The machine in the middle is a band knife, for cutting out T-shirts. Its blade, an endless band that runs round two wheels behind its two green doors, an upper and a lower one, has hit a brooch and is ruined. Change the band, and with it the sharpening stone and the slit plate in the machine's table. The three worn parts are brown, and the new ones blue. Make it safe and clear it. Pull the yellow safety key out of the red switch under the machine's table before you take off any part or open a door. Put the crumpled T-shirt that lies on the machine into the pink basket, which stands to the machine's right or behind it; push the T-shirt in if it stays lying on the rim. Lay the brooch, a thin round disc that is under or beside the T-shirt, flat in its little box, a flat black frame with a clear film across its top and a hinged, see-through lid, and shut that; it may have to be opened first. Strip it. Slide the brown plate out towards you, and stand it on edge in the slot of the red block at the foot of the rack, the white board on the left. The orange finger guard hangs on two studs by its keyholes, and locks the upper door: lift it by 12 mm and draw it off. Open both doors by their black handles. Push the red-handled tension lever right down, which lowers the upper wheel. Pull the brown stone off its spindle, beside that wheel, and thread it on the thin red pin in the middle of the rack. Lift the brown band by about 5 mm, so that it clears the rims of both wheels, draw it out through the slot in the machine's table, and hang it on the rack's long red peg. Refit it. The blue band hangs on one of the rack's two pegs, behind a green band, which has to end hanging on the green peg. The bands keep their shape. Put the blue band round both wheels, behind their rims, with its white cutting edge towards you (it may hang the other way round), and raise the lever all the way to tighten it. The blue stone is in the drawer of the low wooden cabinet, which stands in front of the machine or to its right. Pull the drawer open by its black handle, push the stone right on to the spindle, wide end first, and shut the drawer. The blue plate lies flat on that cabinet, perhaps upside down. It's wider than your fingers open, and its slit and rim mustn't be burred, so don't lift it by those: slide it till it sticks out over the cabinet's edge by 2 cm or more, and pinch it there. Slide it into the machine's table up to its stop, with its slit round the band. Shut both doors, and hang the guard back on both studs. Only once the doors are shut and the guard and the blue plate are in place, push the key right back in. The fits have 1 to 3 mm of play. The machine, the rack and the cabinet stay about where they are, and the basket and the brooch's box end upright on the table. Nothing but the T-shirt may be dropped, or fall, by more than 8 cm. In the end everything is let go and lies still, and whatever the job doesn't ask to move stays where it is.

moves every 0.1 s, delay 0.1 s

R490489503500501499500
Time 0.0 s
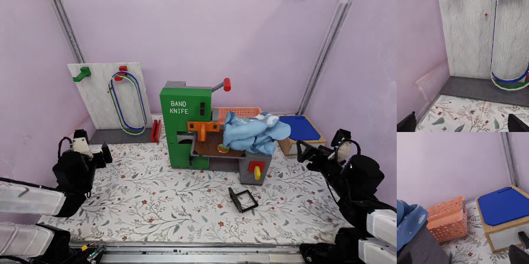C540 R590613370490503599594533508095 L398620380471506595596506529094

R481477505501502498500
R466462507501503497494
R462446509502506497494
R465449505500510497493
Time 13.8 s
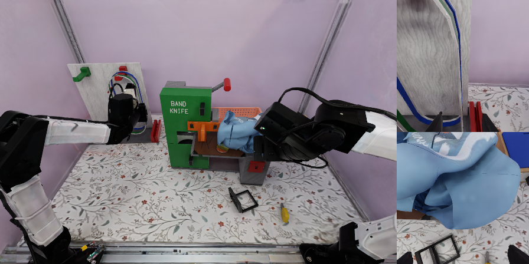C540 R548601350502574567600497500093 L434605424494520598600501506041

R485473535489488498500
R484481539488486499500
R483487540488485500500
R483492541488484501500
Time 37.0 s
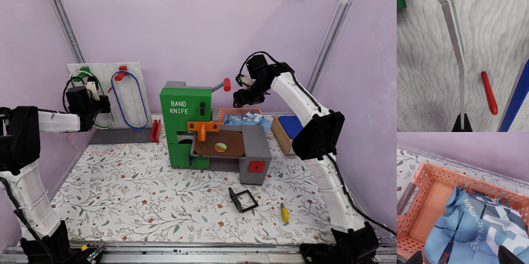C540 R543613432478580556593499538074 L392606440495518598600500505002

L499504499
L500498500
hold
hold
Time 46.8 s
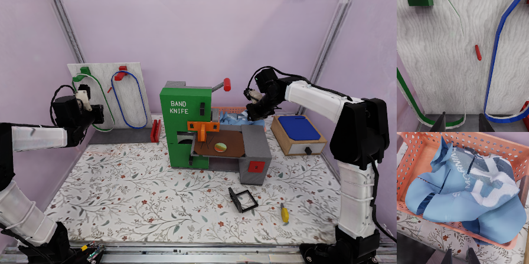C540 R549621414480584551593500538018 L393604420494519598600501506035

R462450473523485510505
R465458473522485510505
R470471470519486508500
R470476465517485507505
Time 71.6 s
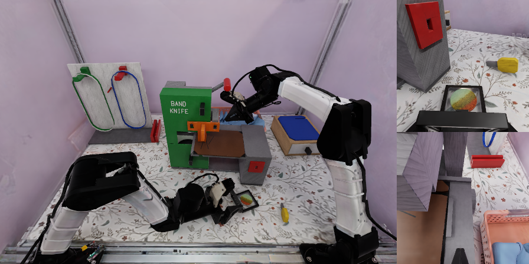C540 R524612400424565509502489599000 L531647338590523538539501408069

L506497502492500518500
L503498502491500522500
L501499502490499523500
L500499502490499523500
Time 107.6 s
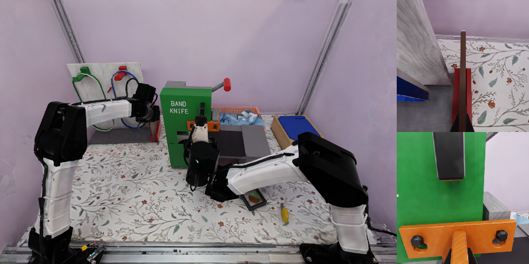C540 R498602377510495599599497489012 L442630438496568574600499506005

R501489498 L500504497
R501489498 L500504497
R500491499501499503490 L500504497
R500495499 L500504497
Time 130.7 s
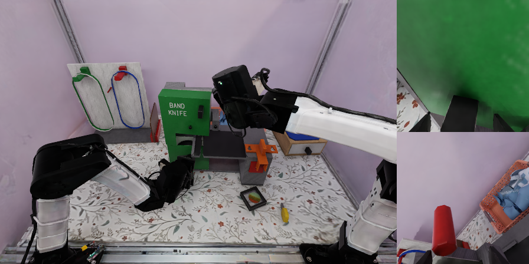C540 R518569384500524597561576481055 L491639376537527589508404526064

R505501518502499509495 L497504504501501502495
R511512510501499513495 L497505504501500502495
R516523503499500516494 L497505503501500502494
R520529500497500518494 L497504502500500501494
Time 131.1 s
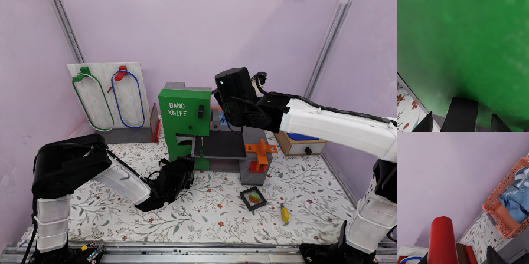C540 R519574391499523597557580481051 L491639376537527589509404526060

R517529499496500520495 L498502500500500501494
R514529499496501521495 L499500500500500500494
R510529499496502522500 L499501499500500500494
R508529499496502522500 L499501499500500500494
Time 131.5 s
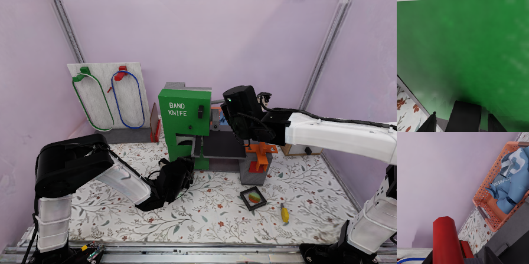C540 R523587391496529596547585476045 L491640377537527589510404525052

R505530500496503522500 L499501499499500500494
R503529500496503521500 L498502499499500501494
R503518500498503517500 L498502499499500501494
R501517500498504514500 L498502499499500501494
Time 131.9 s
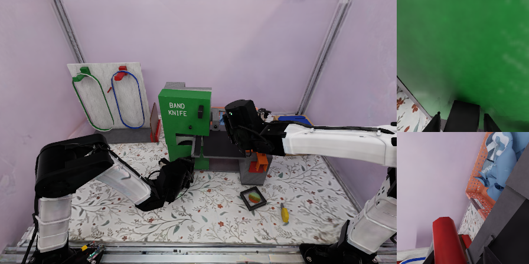C540 R524597391492532594534590472044 L491639377537527589509404525045

R500518500497504511500 L498502499499500501494
R500520500496504509500 L498502499499500501494
R499522500496503507500 L498502499499500501494
R499521499497503506500 L499501499500500500494
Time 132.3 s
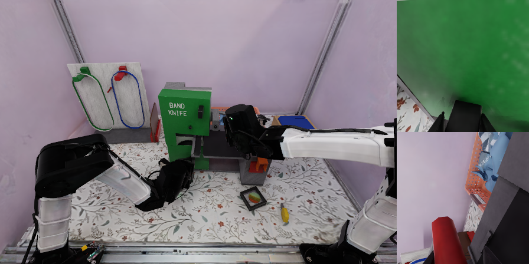C540 R523601391489532594522593471044 L491640377537527589510404525036

R499519499497503505500 L499501499500500501494
R500514499498502504500 L499502499499500501494
R500513499498502503500 L499502499499500501495
R500513499498502503500 L499502499499500501495
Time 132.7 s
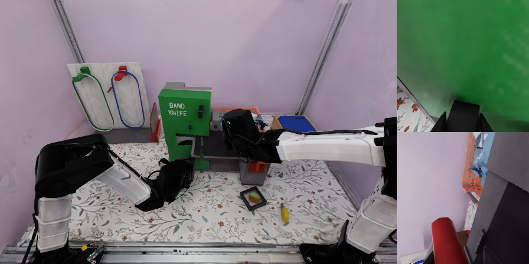C540 R522604391488532594517594470044 L491639377537527589509404525033

R499516499497502503500 L499502499499500501507
R499518499497502503500 L498502499
R500518498496502501500 L499502499
R501517497496501500500 L499502499
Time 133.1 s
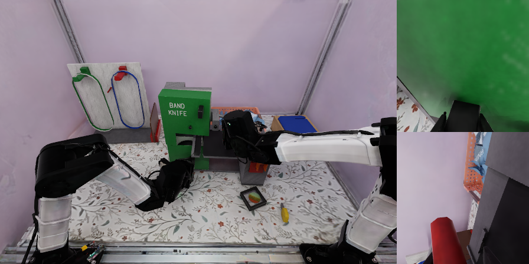C540 R522604392488530595512595471044 L491639377537527589509404525033

R501517497495501498500 L499502499
R502517497495501497500 L499502499
R502517496495501497500 L499502499
R502517496495501497500 L499502500
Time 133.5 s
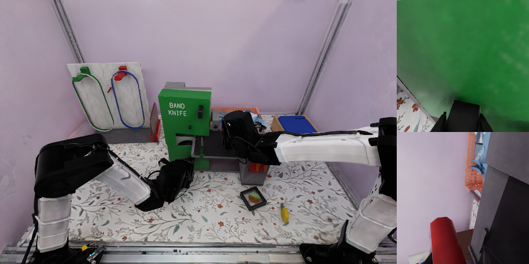C540 R521604392488529595510595472044 L491639377537527589510404525034

R502517497495501497500 L499502500
R502516497495501497500
R502515497496500496500
R502515497496500495500
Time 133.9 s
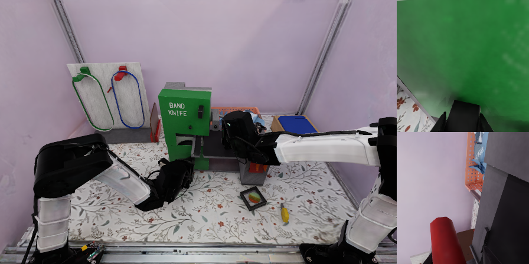C540 R521604392488529595508596472044 L491639377537527589510404525034

R502515497496500495500
R502516497496500495500
R502516497496500495500
R502516497495500495500
R502516497495500495500
R502516497495500495500
R502516497495500495500
R506509497496500492500 L495501495500504500500
R511502498496501488500 L491501490499508501500
R512496493496500486500 L482502483498514502500
R513490489496500485500 L477502480498518502500
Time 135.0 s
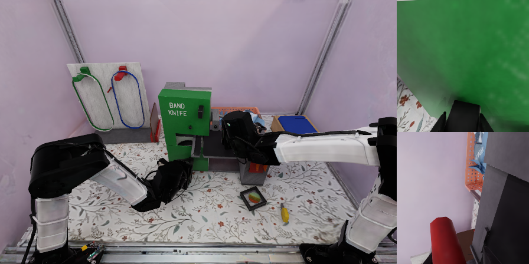C540 R521604392488529595508596472044 L490639375540528587511404525034

R513487478497501487505 L472502481498522502500
R514484469498501490505 L470502483498524502500
R518478460499502492500 L468502487498525503500
R519473456501501494500 L466501490499524504500
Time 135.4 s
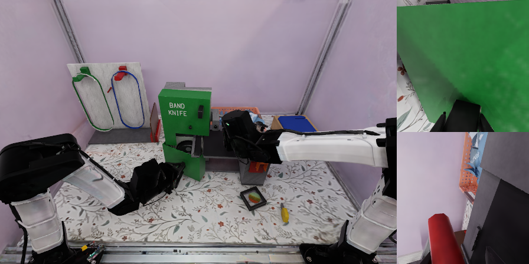C540 R522605388490535593519593467049 L481639368559532574519405525034

R529468462502499494500 L468501494499522504500
R539463470504496493500 L471502498499519504500
R543454478506493494500 L473502500500517503500
R528451487508493499500 L482502502500511502500
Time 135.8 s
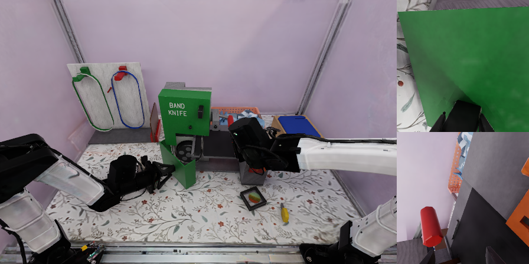C540 R530605376492541591531588463050 L472639365574535557527406522035

R526452488509491499500 L480501504500510503507
R525458486509488496500 L478501507500511503500
R531463481508486493500 L474502508499513504500
R536456480510485493500 L473502511500515504500
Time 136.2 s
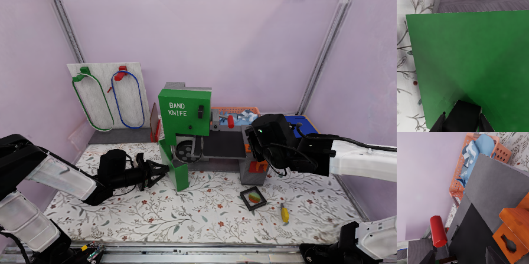C540 R539600372489540591537586466050 L467640365580536548531407519035

R535453481513485493500 L476502512500516504500
R531459482513486492500 L478502513500515504500
R519467487511488493500 L484502512500511504500
R511468497510492494500 L484502514500512504500
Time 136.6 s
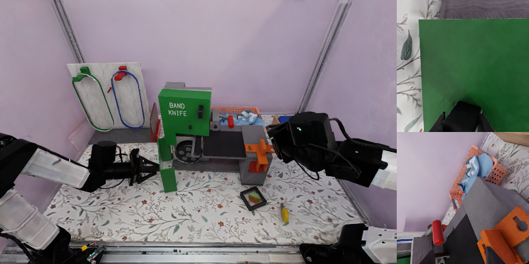C540 R552595366484538591548583473050 L459640366585539535536408515035

R506468505509495495500 L484501516501512503500
R506467510509498497500 L483502518501512503500
R505463510510499499500 L485501518501511503500
R501459508511498502500 L488501516501506503500
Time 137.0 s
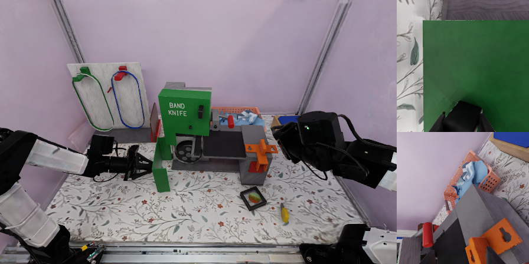C540 R557596366485540590558578475050 L454640368588541523539409511036

R497455505512497505500 L489501516502504503500
R496454504512497507500 L490501517502503503500
R495454503512497507500 L489502519503503503500
R495455503512498507500 L489502520503503503500
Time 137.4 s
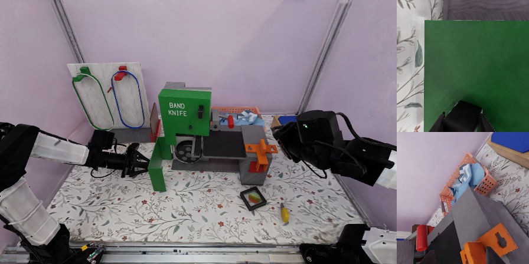C540 R558597367487542590561574474050 L452640370590542514541409508036

R495455503513498507500 L488502520502503503500
R496459503512498507500 L489502520502502503500
R497469502510498506500 L490502519503501503500
R498479501507499505500 L492501517503499503500
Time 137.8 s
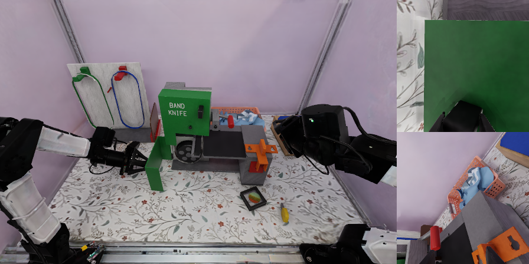C540 R557590368485536592560578479050 L450640371590542508542409506036

R498489501504499503500 L493501517503497503500
R499497501 L493502517503496503500
L493502517503496503500
R500502501 L494501517503497502500
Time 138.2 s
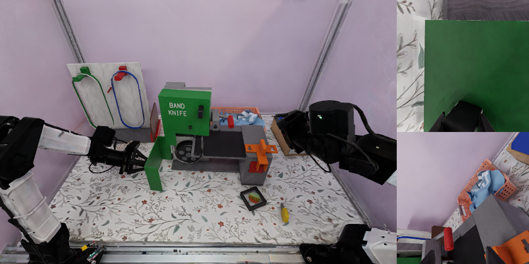C540 R557585368483531594557581484050 L450640371590542507542409506036

R500503500 L494501515503496502500
R500503500 L495501514503496502500
R500503500 L498501511503497502500
R500503500 L500501509503498502500
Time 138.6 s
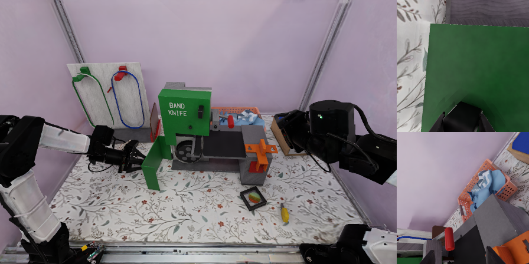C540 R557585368482531594557581484050 L449640373590542508542409507036

R500503500 L500501508503499502500
R500503500 L500501508503499502500
R500503500 L501501508504499502500
R500503500 L501501507504499502500
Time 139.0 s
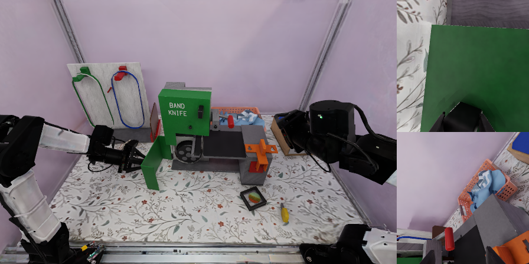C540 R557585368482531594557581484050 L448640373590542509542409507036

R500503500 L501501506504499502500
R500503500 L501501506504500502500
R500503500 L502501506504500502500
R500502500 L502501506504500502500
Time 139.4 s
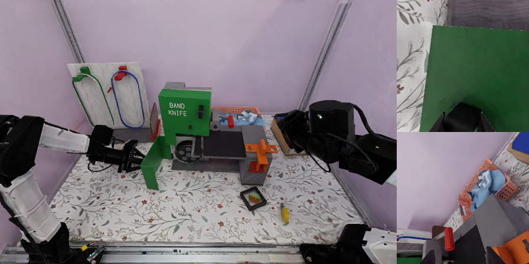C540 R557585368482531594557581484050 L448640373590542509542409508036

R501502500 L502501505504500502500
R501502500 L502501505504500502500
L502501505504500502500
L502501505504500502500
L502501505504500502500
L502501505504500502500
L502501505504500502500
L503501505505500502500
L503501505505501502531
L502501505505501502531
L504500501504502501523
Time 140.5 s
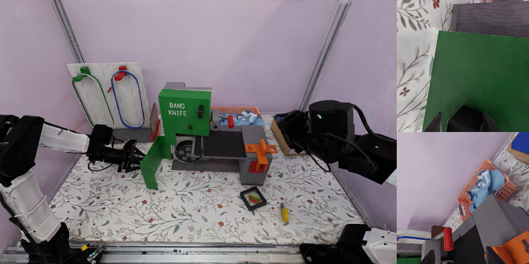C540 R557585368482531593557581484050 L447641376588546513545411510054

L509493491502506496500
L511490487502507493500
L510489488501507493500
L509490488501507493500
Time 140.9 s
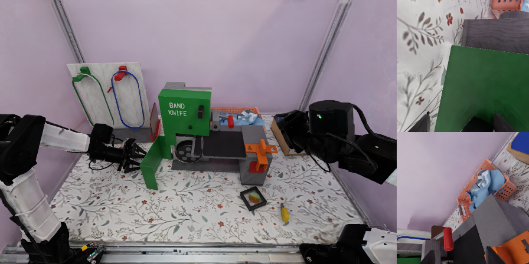C540 R557585368482531593557581484050 L445643378585550516549413509066

L498490491501506494500
L486492495500505495500
L473494501499503497500
L464494508499500499500
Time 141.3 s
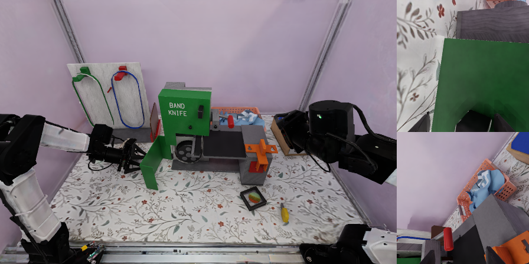C540 R557585368482531593557581484050 L446642376587547513547412505066

L471495518500496495500
L482495523500494491500
L501474517497491495500
L513452513496487501500
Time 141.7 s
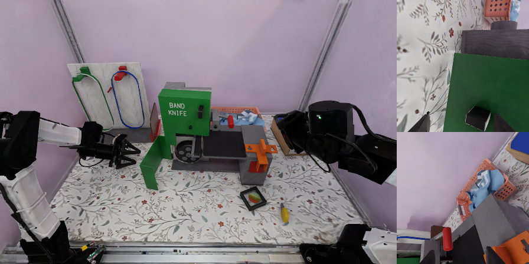C540 R557586368483531593557580484050 L436640382587546518546411505066

L524434502494483507500
L532423495495481512500
L535429487495477513500
L533443484491472512500
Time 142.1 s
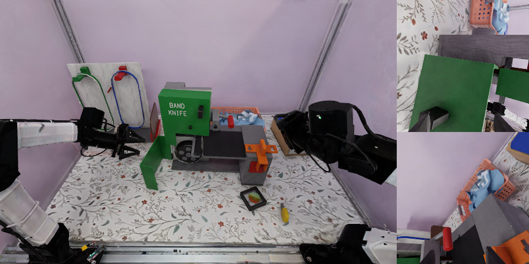C540 R557586368483531593557580484050 L445622382583550526550414508066

L530456480489469510500
L529459479490466507500
L528457481494465503500
L527454482498465499500
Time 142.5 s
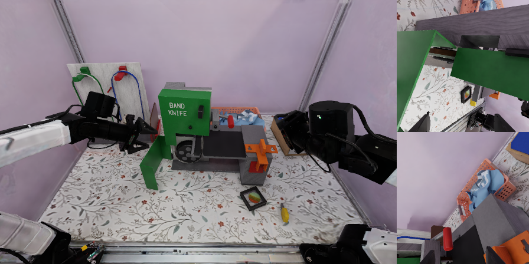C540 R557585368483531593557580484050 L460607372572559537555419520066

L527452484501465494500
L528451487503465490500
L531450490506466486500
L532448493508466484500
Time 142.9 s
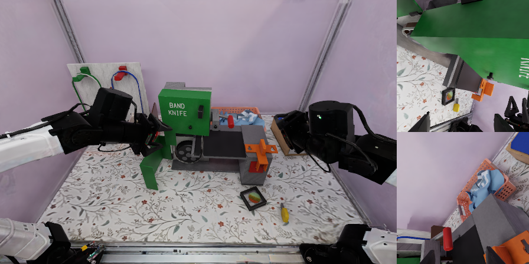C540 R557586368483531593557580484050 L475595361565556551549418529066

L531452502509466482500
L530457510510467482500
L522468516509470484500
L520473521510470485500
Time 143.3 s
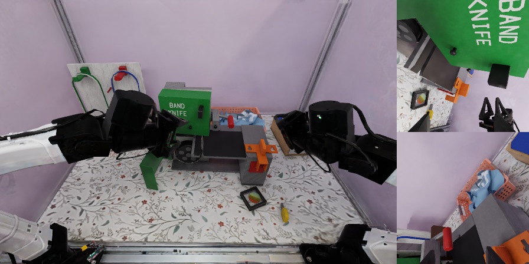C540 R557586368483531593557580484050 L488584355559545567533411531066

L521473523512470485500
L519476531511474486500
L514483534508479489500
L504487534506484491500
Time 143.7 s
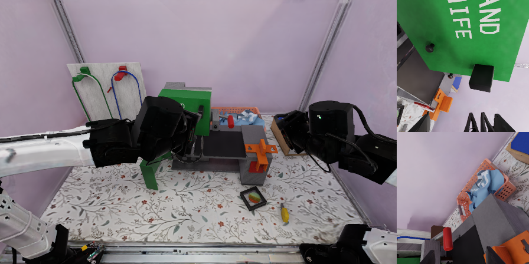C540 R557586368483531593557580484050 L497581360549535580522407528066

L501486530505488492500
L498487528504490493500
L499490526503492494500
L500492523503493495500
